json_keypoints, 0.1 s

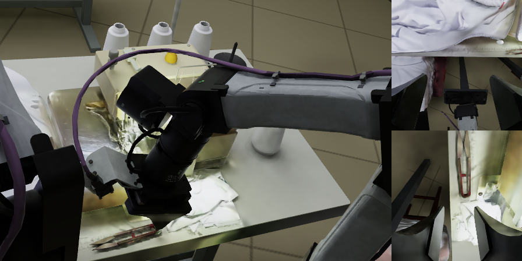R 216 -32 82, 4 29 -96, 100 2 5, 42. L 273 254 317, 48 0 -88, 0 -100 1, 87. Camera -223 226 714, 63 -42 -66, -37 -90 22
{"right": {"points": [211.5, -66.6, 197.2, 185.2, -32.9, 80.9, 247.0, -31.5, 83.8]}, "left": {"points": [216.4, 254.4, 422.7, 273.7, 200.6, 317.4, 273.3, 307.6, 316.8]}}

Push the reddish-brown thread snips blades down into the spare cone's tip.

{"right": {"points": [224.5, -57.6, 178.1, 203.7, -27.4, 59.7, 265.2, -27.1, 65.1]}, "left": {"points": [216.3, 254.4, 422.7, 273.5, 200.5, 317.4, 273.2, 307.5, 316.8]}}
